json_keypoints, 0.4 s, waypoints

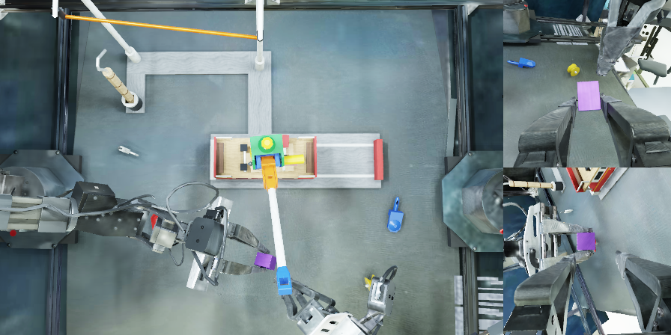R -134 -42 189, 60 59 -54, -32 -43 -84, 40. L -102 0 166, -32 -91 -26, -93 26 24, 20. Camera -3 4 857, 8 2 -100, 1 -100 -2
{"right": {"points": [-206.9, -112.6, 253.4, -124.7, -28.7, 214.4, -144.1, -54.9, 163.8]}, "left": {"points": [-63.2, 108.7, 197.3, -121.0, 4.9, 171.2, -83.4, -5.8, 161.5]}}

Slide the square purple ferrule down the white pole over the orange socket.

{"right": {"points": [-203.6, -111.9, 261.5, -121.4, -27.7, 223.3, -141.3, -53.3, 172.1]}, "left": {"points": [-63.4, 108.7, 197.4, -111.8, 2.2, 168.9, -93.1, -3.1, 164.1]}}
